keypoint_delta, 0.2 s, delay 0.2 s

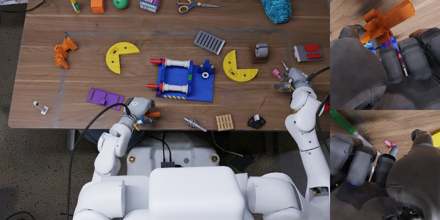R 473 1186 476, -23 97 1, -74 -17 -65, 35, tips -59 -146 230, -57 -189 230, -25 -142 130, -7 -150 124, 12 -154 121. L -46 1204 350, 26 97 2, -8 1 100, 17, tips -51 152 225, -52 178 226, -20 146 129, -1 148 123, 18 153 118. Camera 1279, 0 96 29, 100 0 0

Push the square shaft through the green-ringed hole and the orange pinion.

R565507499505504476490494486t500499500i500500500 L500500500501500483499500517i500500500
